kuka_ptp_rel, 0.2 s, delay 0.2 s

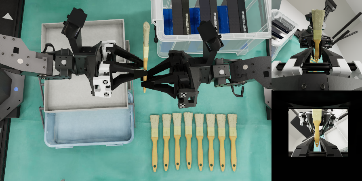R joints 1 -2 48 -4 -45 40, -22 -8 251, -8 100 1, 79 7 -61, 13. L joints 1 -9 44 1 -35 -41, -1 2 278, 0 -100 -2, -76 -1 65, 27. Camera -150 0 799, 18 3 -98, 1 -100 -2

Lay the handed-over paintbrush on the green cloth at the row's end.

R: PTP_REL {A1 0.23, A2 -3.81, A3 2.89, A4 0.11, A5 2.42, A6 2.00}
R: GRIP(0.0)
L: PTP_REL {A1 0.07, A2 -4.08, A3 3.35, A4 0.10, A5 1.53, A6 0.71}
L: GRIP(27.6)
